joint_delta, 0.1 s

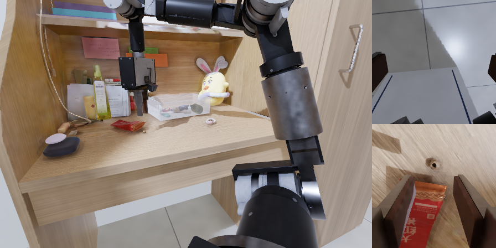R joints 69 84 -68 -64 -13 -98 3, 496 -470 79, 0 0 -100, -25 97 0, 29. L joints -5 101 -61 -111 -132 142 -12, 328 266 -100, 0 6 -100, -71 70 4, 74. Torso joints 68. Base. Head -62 17. Camera 92 -40 215, 46 -83 -31, -87 -49 -1

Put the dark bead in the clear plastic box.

R501503490480506518529498 B500500500 E501500
